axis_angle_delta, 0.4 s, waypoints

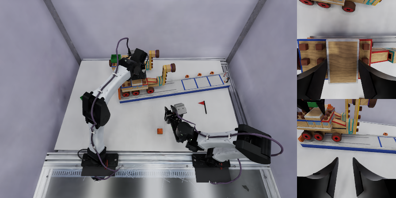R 240 -75 177, 97 25 0, 25 -97 -2, 29. L 439 110 188, 61 9 -79, 16 -99 2, 63. Camera -173 15 960, 51 2 -86, 1 -100 -2

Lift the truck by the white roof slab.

right position: 0.0 0.0 0.0; rotation: -0.43 0.88 0.23 0.1; gripper: 3.0
left position: 0.2 0.5 -0.8; rotation: 0.93 -0.27 0.25 0.2; gripper: 2.2
